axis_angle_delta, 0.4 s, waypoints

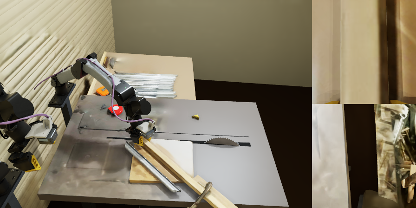R 274 -349 306, 48 0 -87, 0 -100 0, 93. L 516 -17 30, 39 -33 -86, -65 -76 0, 27. Camera 676 -855 958, -10 76 -64, 99 13 0

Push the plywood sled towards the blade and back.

right position: 0.0 0.0 0.0
left position: 0.7 -0.2 -0.1; rotation: -0.81 -0.55 -0.21 1.4; gripper: 0.0
